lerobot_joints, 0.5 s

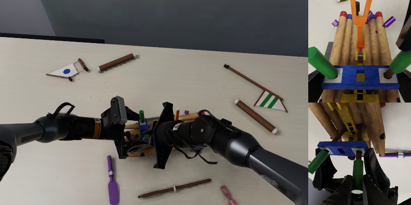R joints 45 95 -54 48 27 90, 269 11 143, 23 57 -79, -97 6 -24, 12. L joints -21 102 -42 79 -51 -40, 309 42 94, 26 -83 -50, -95 -31 1, 83. Camera -8 -31 734, 55 6 -83, 10 -99 0
{"right_j1.pos": 45.0, "right_j2.pos": 95.2, "right_j3.pos": -53.9, "right_j4.pos": 48.0, "right_j5.pos": 27.1, "right_j6.pos": 89.6, "right_grip.pos": 12, "left_j1.pos": -21.2, "left_j2.pos": 101.8, "left_j3.pos": -42.4, "left_j4.pos": 78.6, "left_j5.pos": -50.5, "left_j6.pos": -39.8, "left_grip.pos": 85}

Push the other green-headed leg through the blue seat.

{"right_j1.pos": 45.1, "right_j2.pos": 96.3, "right_j3.pos": -53.4, "right_j4.pos": 49.9, "right_j5.pos": 26.1, "right_j6.pos": 87.5, "right_grip.pos": 0, "left_j1.pos": -21.2, "left_j2.pos": 101.8, "left_j3.pos": -42.4, "left_j4.pos": 78.5, "left_j5.pos": -50.5, "left_j6.pos": -39.8, "left_grip.pos": 44}
